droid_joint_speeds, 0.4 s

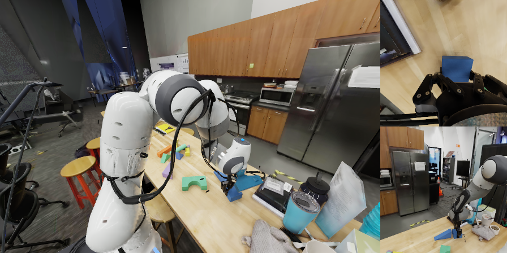R joints -44 19 11 -138 -5 156 -78, 412 -251 33, -1 4 -100, -75 66 3, 72. Camera -103 -315 688, 77 47 -44, 50 -86 -5

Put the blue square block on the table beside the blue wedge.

[0.02, 0.08, -0.03, 0.01, -0.01, 0.09, 0.00, 0.64]
